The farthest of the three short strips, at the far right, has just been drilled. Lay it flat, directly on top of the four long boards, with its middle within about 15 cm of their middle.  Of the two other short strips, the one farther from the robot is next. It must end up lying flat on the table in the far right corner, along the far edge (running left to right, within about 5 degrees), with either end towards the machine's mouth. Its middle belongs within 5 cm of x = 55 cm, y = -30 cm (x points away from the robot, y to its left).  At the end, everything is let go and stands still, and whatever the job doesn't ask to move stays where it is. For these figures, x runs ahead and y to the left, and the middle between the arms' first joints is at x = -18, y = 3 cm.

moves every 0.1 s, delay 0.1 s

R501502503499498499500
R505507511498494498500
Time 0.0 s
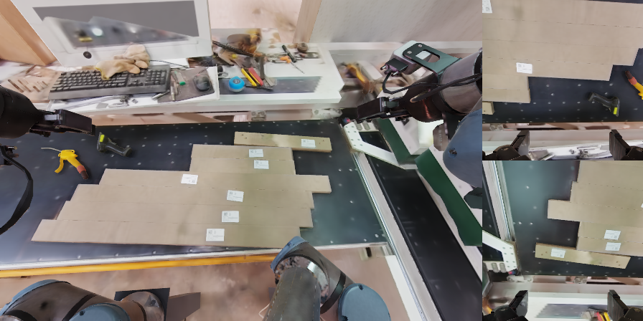C558 R579586333498586550400501494087 L412589324499589546400500498088

R511516523495487495500
R516528539492478492500
R520544556489469489500
R519561571486461486500
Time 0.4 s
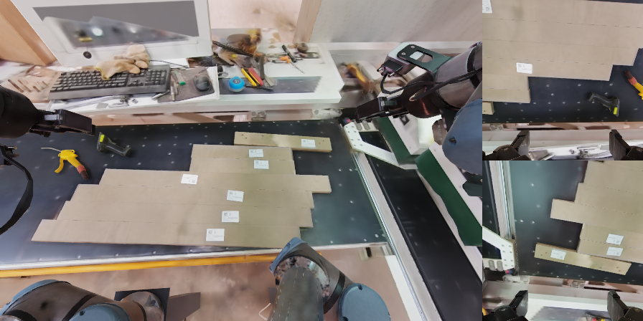C558 R581590338496588547401504484087 L412589324499589546400500498088

R515580584484453484500
R507600593483448483500
R502582574487458487500
R493596575486455487500
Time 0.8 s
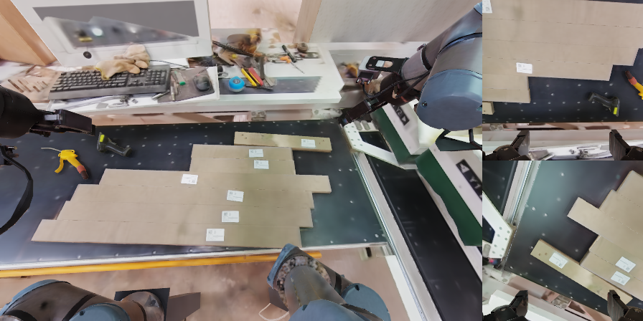C558 R586607357493594533414511450087 L412589324499589546400500498088

R483608574486453487500
R484588558489462490500
R476602558488459490500
R469611555487457490500
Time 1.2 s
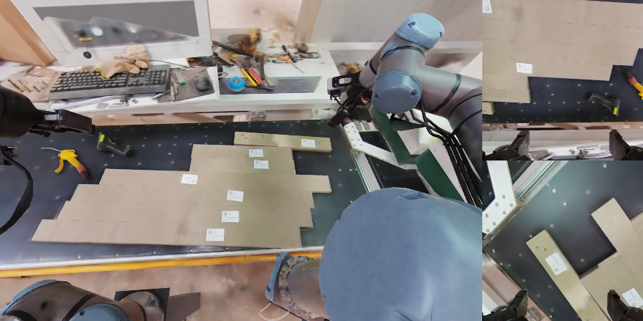C558 R583630374493598519439511421087 L412589324499589546400500498088

R474590542490466492500
R469596538490465492500
R467594532490467493500
R468588526491469494500
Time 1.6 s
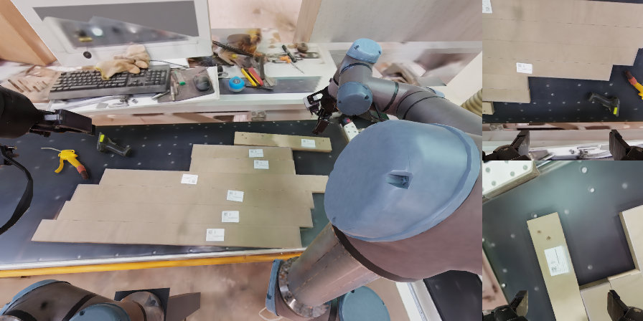C558 R577653385496600508467506406087 L412589324499589546400500498088

R473572520493475495500
R481550513495483497500
R488530507497490498500
R493516504498494499500
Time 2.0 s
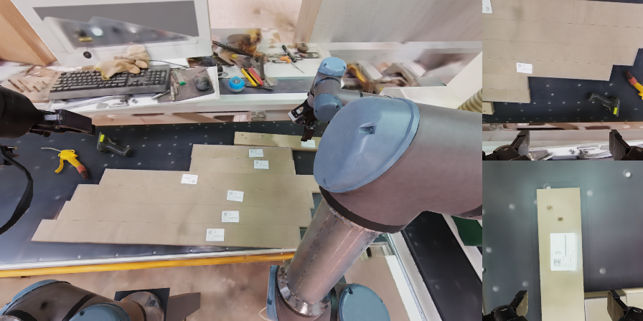C558 R570671390499600501488501401087 L412589324499589546400500498088

R496507502499497499500
R498503502
R499501501
hold
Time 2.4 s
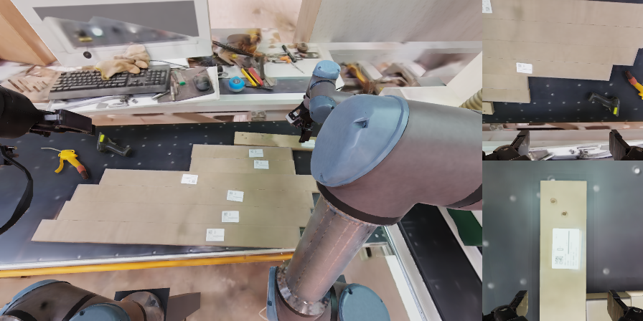C558 R569674391500600500491500400087 L412589324499589546400500498088

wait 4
R501506501
R501512501
R501518502
R502522501
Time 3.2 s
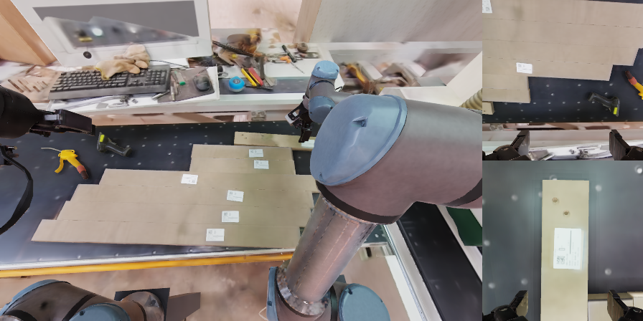C558 R569675391500600500492500400087 L412589324499589546400500498088

R501520501
R501521500
R501522500
R501523499
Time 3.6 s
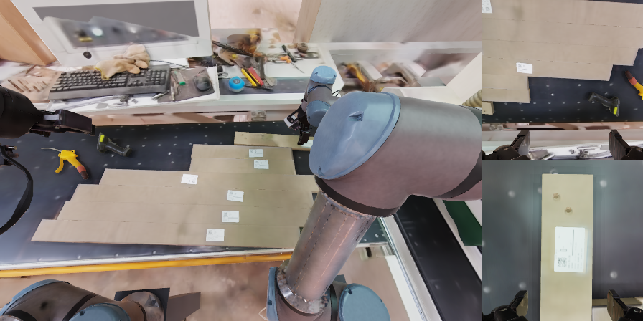C558 R569680392500600500492500400087 L412589324499589546400500498088

R501525499
R501521499
R501517499
R501514499
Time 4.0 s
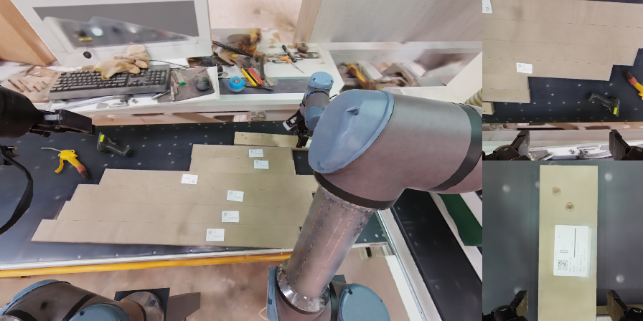C558 R569685392500600500492500400087 L412589324499589546400500498088

R501512499
R501511499
R501510499
R501510499
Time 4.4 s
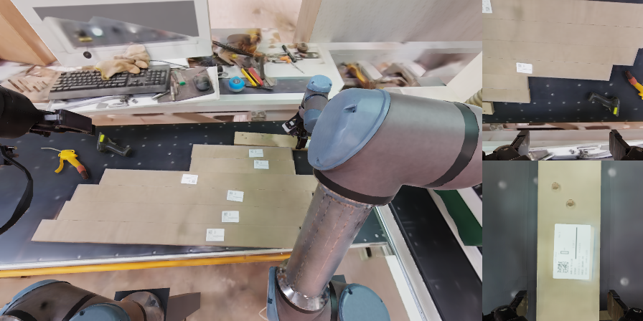C558 R569688392500600500492500400087 L412589324499589546400500498088

R501509499
R501509499
R501507505500498500500
R502505510500496500500
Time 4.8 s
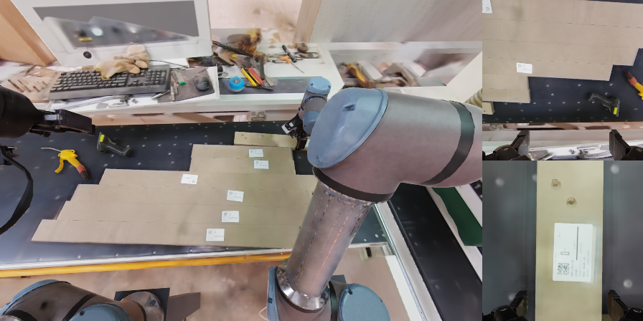C558 R569690392500600500492500400087 L412589324499589546400500498088

R502504512500496500500
R502502517500495500500
R502501519500494500500
R501501517500494500500
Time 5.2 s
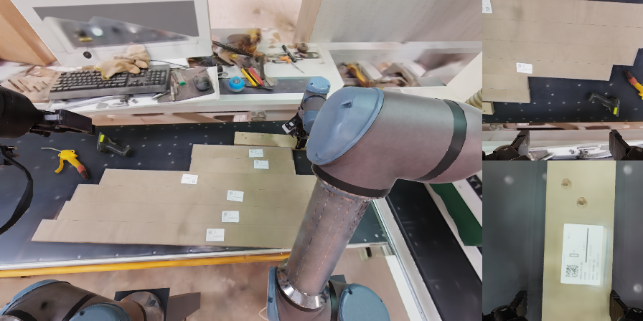C558 R570691395500600500495500400087 L412589324499589546400500498088

R501501519500493500500
R501501520500493500500
R501501517500494500500
R501500513500495500500
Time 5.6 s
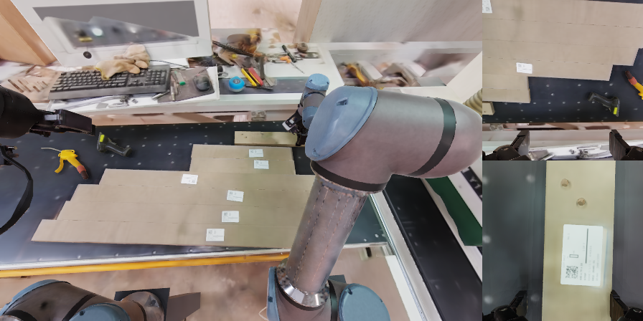C558 R570691400500600500501500400087 L412589324499589546400500498088

R501500508499497500500
R495500503
R488500500
R482501497
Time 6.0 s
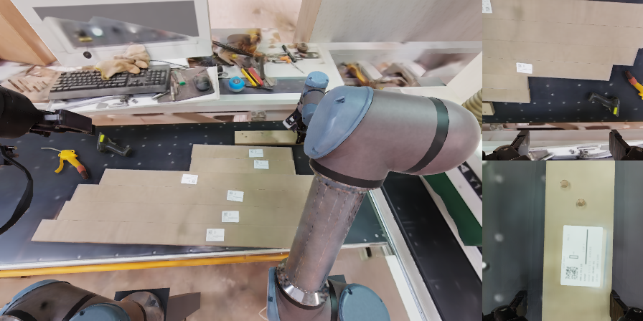C558 R570691402500600500504500400087 L412589324499589546400500498088

R479501496
R477501496
R481501496
R481500496
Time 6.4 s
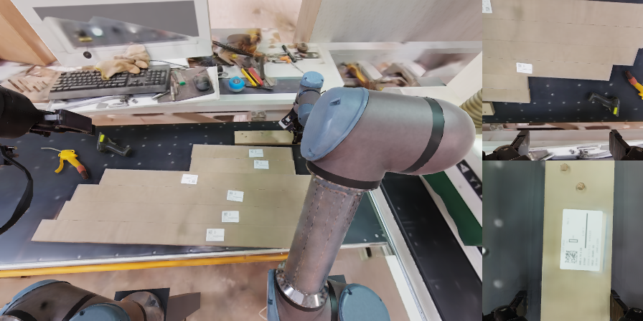C558 R566691402500600500504500400087 L412589324499589546400500498088

R480499496
R479499496
R477499496
R476499496
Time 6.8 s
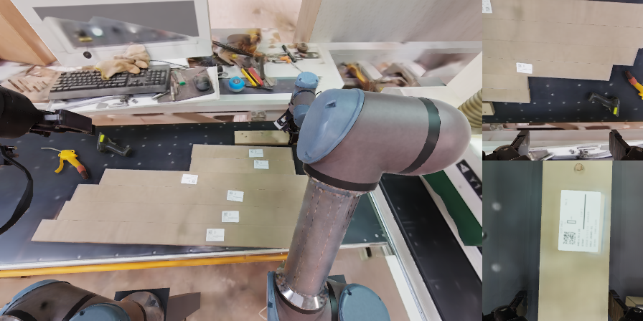C558 R561691401500600499504499400087 L412589324499589546400500498088

R481499496
R484499497
R487499498
R491499498
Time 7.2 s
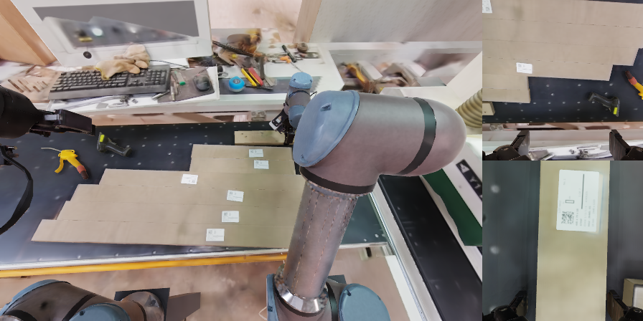C558 R556691400500600499504499400087 L412589324499589546400500498088

R494499499
R497499499500500500460
R499499499500500500460
R499499499500500500460
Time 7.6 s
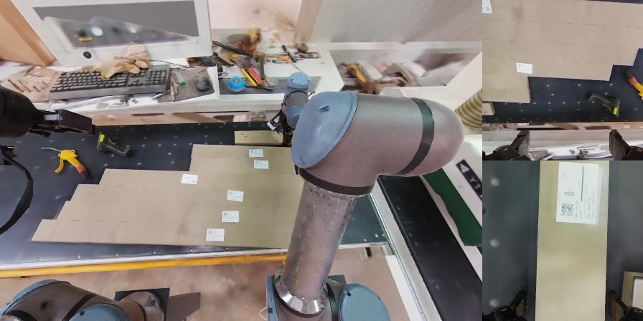C558 R554691400500600499504499400087 L412589324499589546400500498088

hold
R500499499500500500460
R500499499500500501460
R500497500500500501460
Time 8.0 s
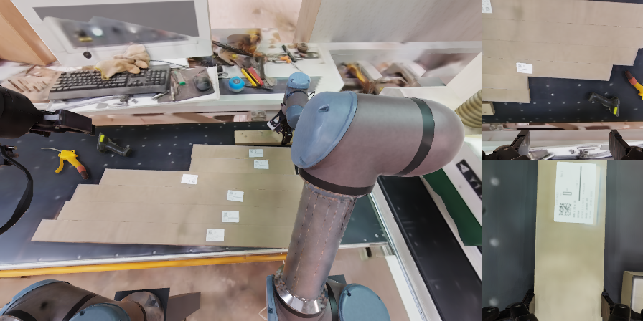C558 R554691400500600499504499400070 L412589324499589546400500498088

R500494500500500500460
R501487500
R501481501
R501473501
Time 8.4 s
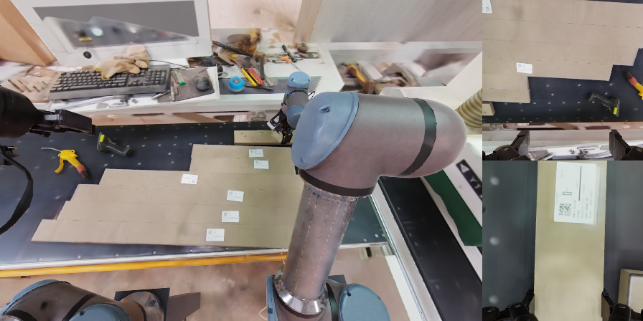C558 R554690400500600499504499400070 L412589324499589546400500498088

R501467502
R501466501
R501466501
R501472501
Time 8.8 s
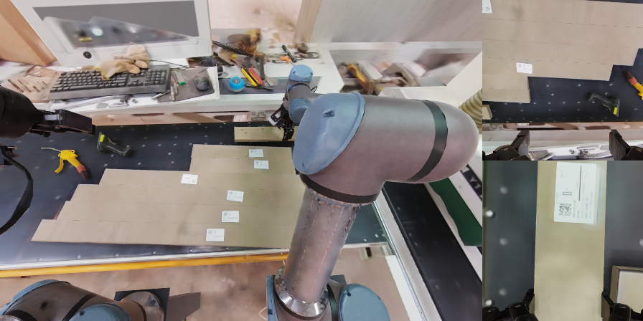C558 R554683400500600499504499400070 L412589324499589546400500498088

R501477501
R501485502
R501490502
R501494502
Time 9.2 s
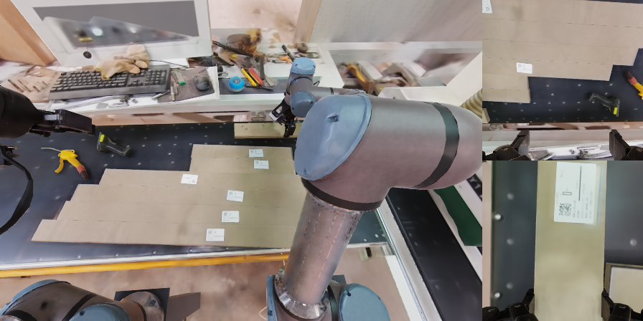C558 R554677400500600499504499400070 L412589324499589546400500498088

R501497502
R501498501
hold
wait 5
R491500498
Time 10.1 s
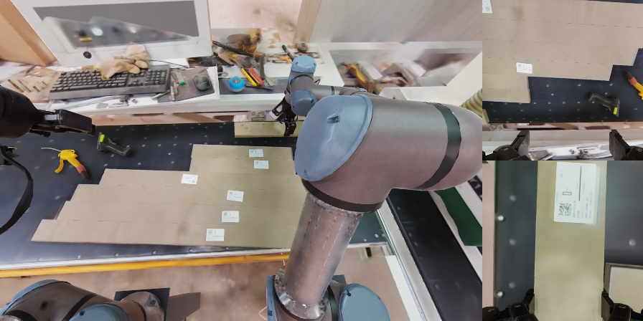C558 R554676400500600499504499400070 L412589324499589546400500498088

R467500489500501501490
R432500474
R392501454500502501490
R405501458
R381502438500503500490
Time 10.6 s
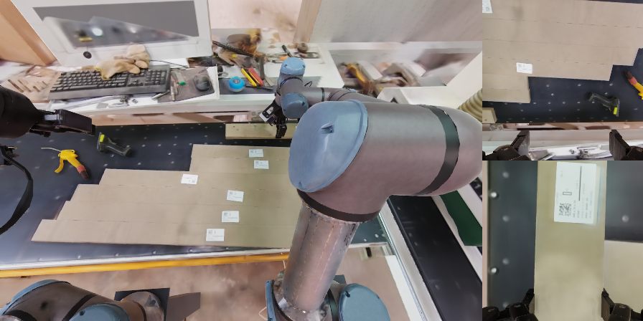C558 R541676395500600500503500400070 L412589324499589546400500498088

R411502450
R389502426
R415502441
R395502415500502500490
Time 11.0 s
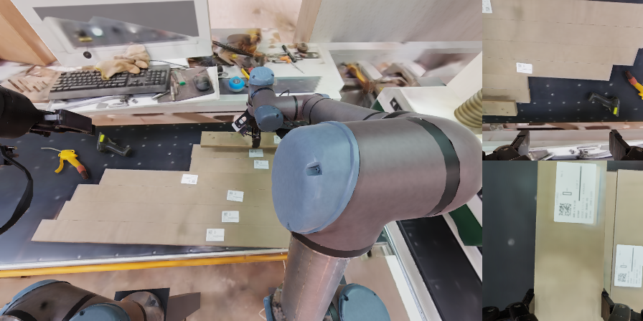C558 R516676382500600500501500400070 L412589324499589546400500498088

R420502432
R404503406500503500490
R428503425
R418503402
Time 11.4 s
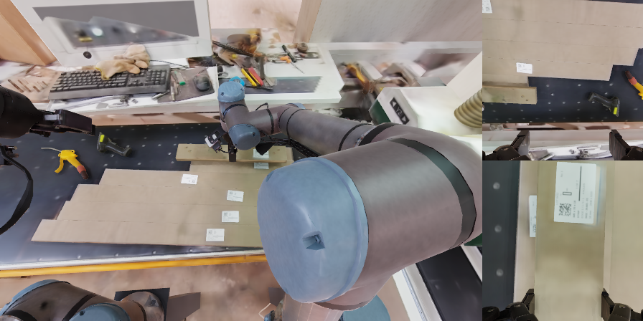C558 R494676364500600500499500400070 L412589324499589546400500498088

R418504386500503500490
R435503405
R440504399
R451504407
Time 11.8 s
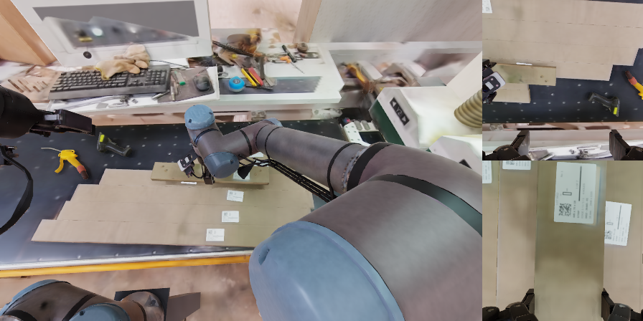C558 R475677341500600500497500400070 L412589324499589546400500498088

R462504422500502500490
R474503444
R485502465
R492501481
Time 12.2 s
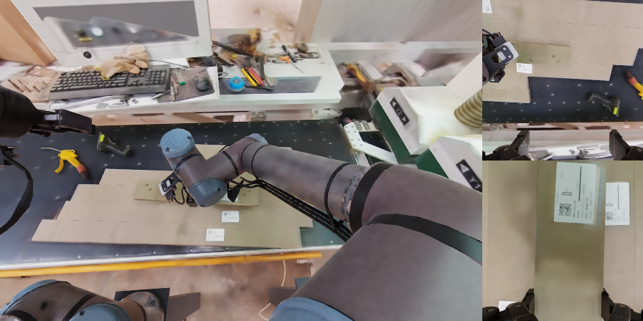C558 R465677322500600500496500400070 L412589324499589546400500498088

R496501490
R498501495
hold
hold
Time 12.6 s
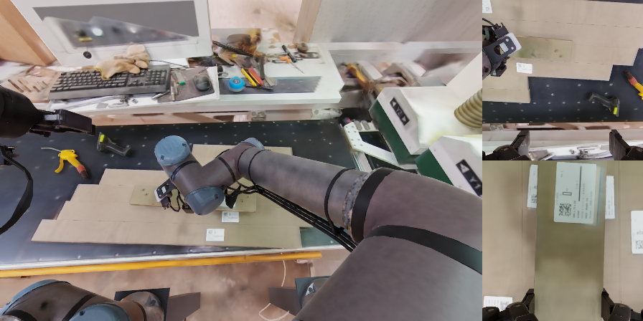C558 R463678318500600500495500400070 L412589324499589546400500498088

R501500503
R501500503
R501500503
R501500503
R501500502
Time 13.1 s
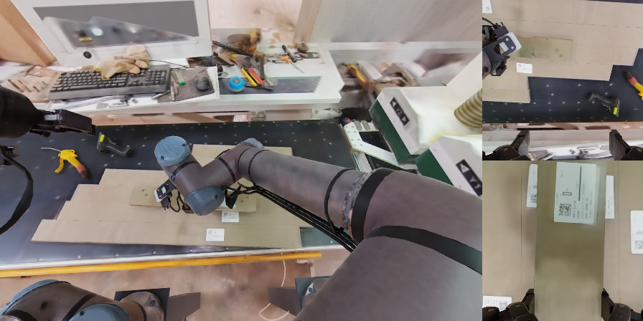C558 R463678318500600500495500400070 L412589324499589546400500498088

hold
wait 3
R500503500
R500506500
R500508500
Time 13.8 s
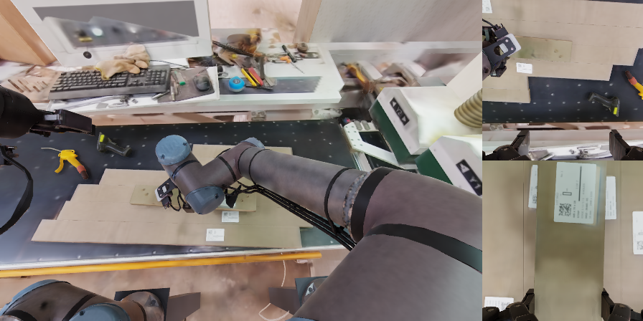C558 R464678319500600500495500400070 L412589324499589546400500498088

R500509500
R500510499
R500509499
R500509499
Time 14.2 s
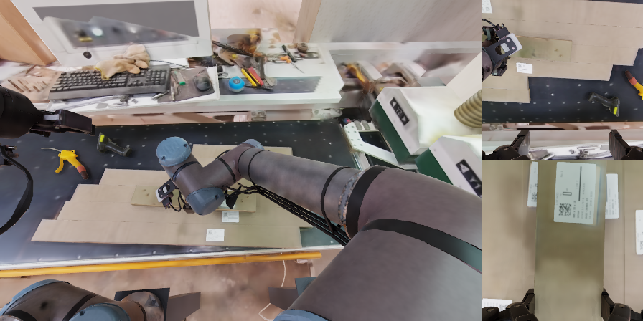C558 R463680319500600500495500400070 L412589324499589546400500498088

R500508499
R500507499
R500506499
R500506499
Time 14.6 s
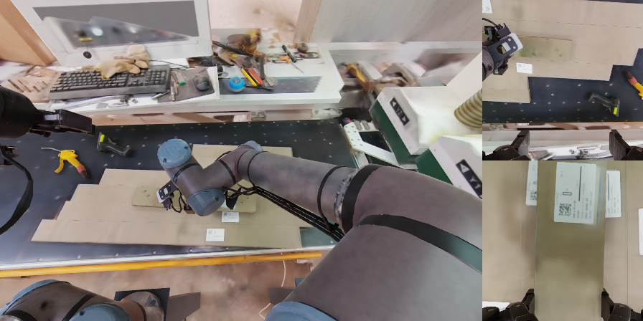C558 R463681319500600500495500400070 L412589324499589546400500498088

R500505499
R500505500
R500504500
R500504500
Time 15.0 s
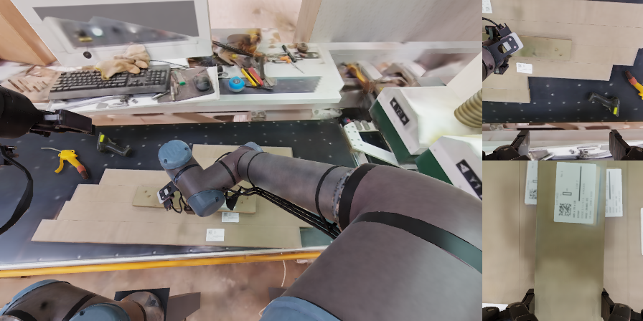C558 R463683319500600500495500400070 L412589324499589546400500498088

R500504499
R500505499
R500505499
R500505499
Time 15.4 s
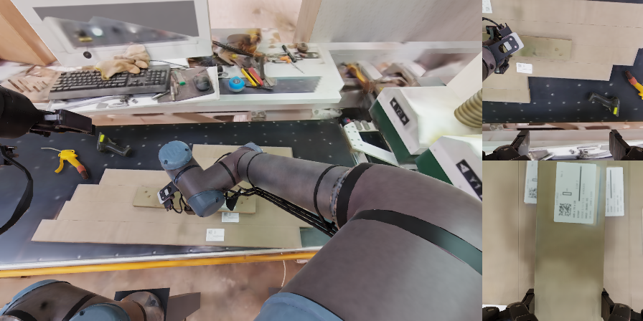C558 R463683319500600500495500400070 L412589324499589546400500498088

R500505499
R500505499
R500504499
R500503499
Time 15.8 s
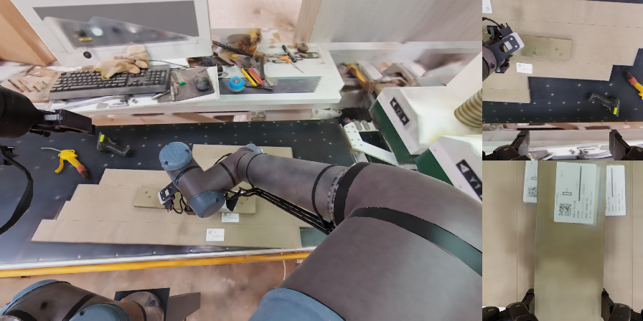C558 R463685319500600500495500400070 L412589324499589546400500498088

hold
hold
hold
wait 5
R500499501500500500518
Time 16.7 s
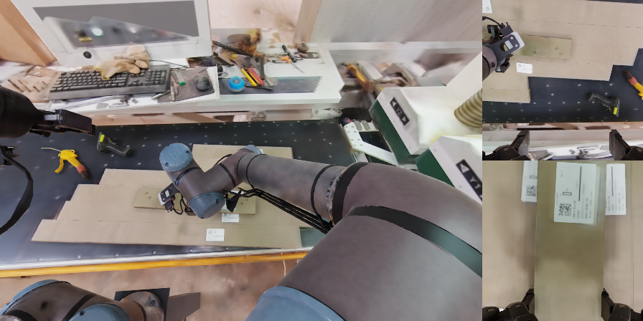C558 R463685319500600500495500400070 L412589324499589546400500498088

R500499501500500500518
R500499501500500500518
R500499501500500500518
R500496501500500500515
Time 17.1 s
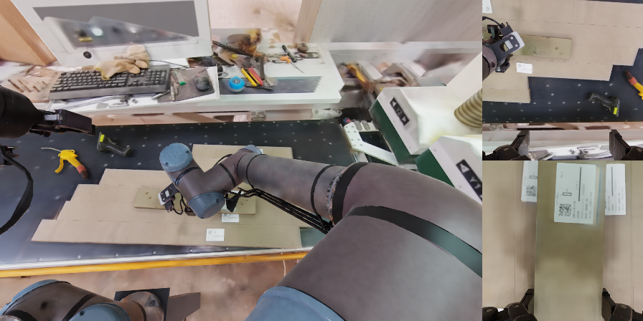C558 R463685319500600500495500400079 L412589324499589546400500498088

R500493500
R500485500
R500478500
R500472500
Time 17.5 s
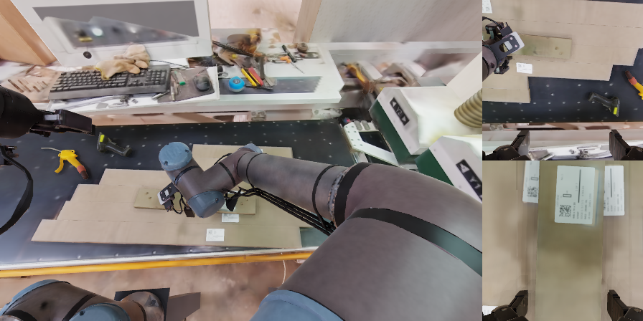C558 R463684319500600500495500400087 L412589324499589546400500498088

R500469500
R500472500
R500476500
R500484500
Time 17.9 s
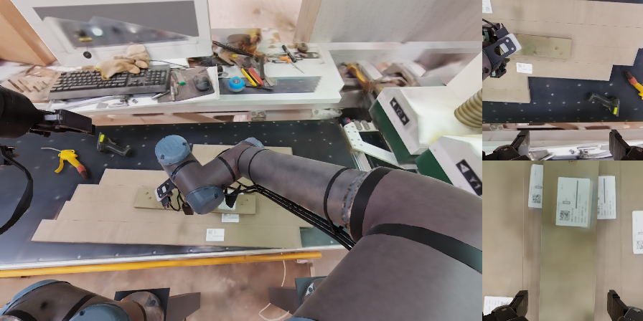C558 R463677319500600500495500400087 L412589324499589546400500498088

R500490500
R500495500
R501497500
hold
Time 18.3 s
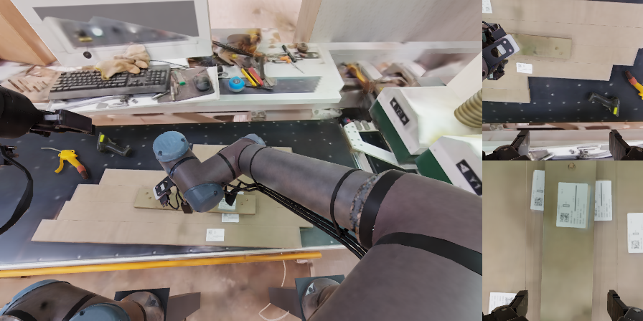C558 R463674319500600500495500400087 L412589324499589546400500498088

hold
hold
hold
hold
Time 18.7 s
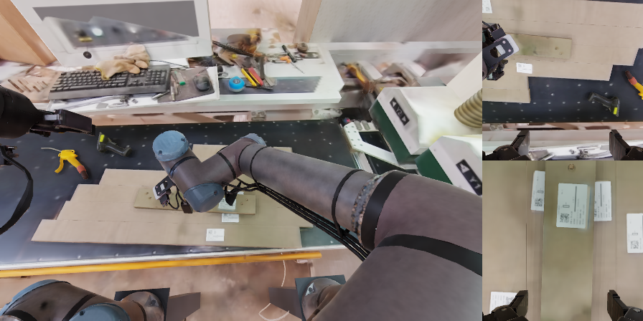C558 R463673319500600500495500400087 L412589324499589546400500498088

R494500517503500500500
R479497558510499500500
R461493611520499500500
R464493603518499500500
R456491633524500499500
R467493601519500499500
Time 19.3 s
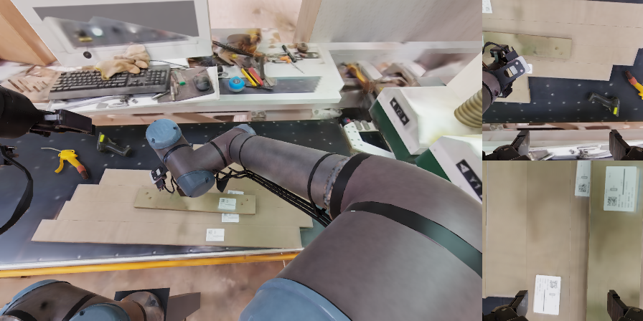C558 R457672338500599512496512401087 L412589324499589546400500498088

R466493612521501499500
R471494597519501499500
R479496573514501499500
R486498548509500499500
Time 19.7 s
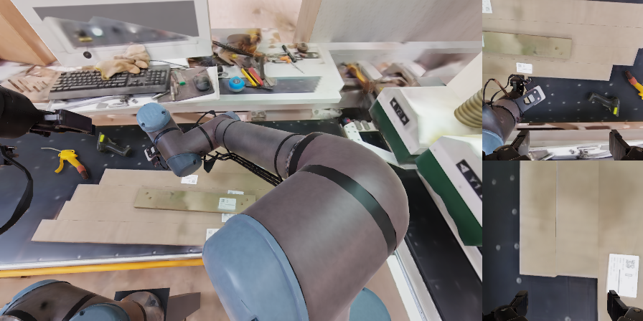C558 R449670364501596528496528404087 L412589324499589546400500498088

R492499527505500500500
R496500514
R498501507
R499501503
